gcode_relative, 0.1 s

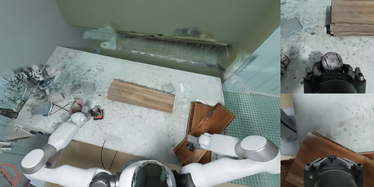R 210 -344 158, 7 13 -99, 91 -41 1, 0. L 533 402 132, 52 -16 -84, -29 -96 1, 63. Camera 55 40 1355, 47 -2 -88, -3 -100 1

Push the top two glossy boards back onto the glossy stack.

T1 G91 G1 X0.2 Y-29.4 Z-0.8 A1.6 B-0.9 C-2.5 S0.0
T2 G91 G1 X5.7 Y22.2 Z1.1 A0.3 B0.0 C0.1 S22.0
